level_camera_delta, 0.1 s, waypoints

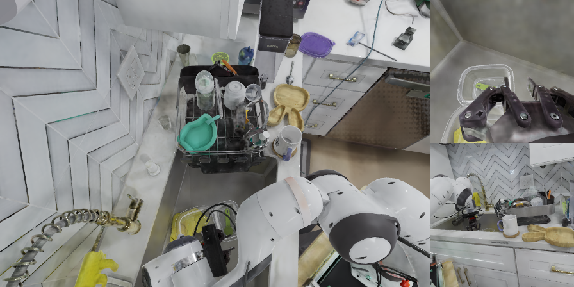R 54 874 31, 68 68 29, 28 13 -95, 40. Camera 765, 0 89 45, 100 0 0

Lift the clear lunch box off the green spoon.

R485513498500498501501
